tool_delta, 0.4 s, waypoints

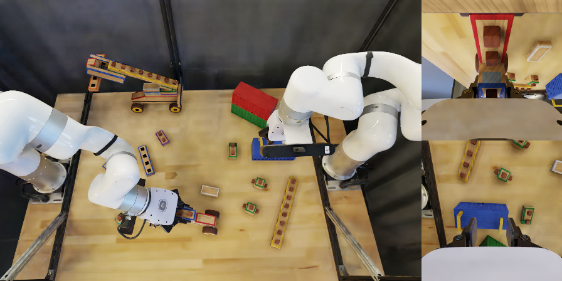R 194 751 360, 0 100 1, -100 0 -4, 42. L -94 876 168, 69 71 -9, 14 -1 99, 31. Camera 988, -2 90 44, 100 2 0

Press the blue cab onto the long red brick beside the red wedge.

R511533525499500478507 L500500500500500500514
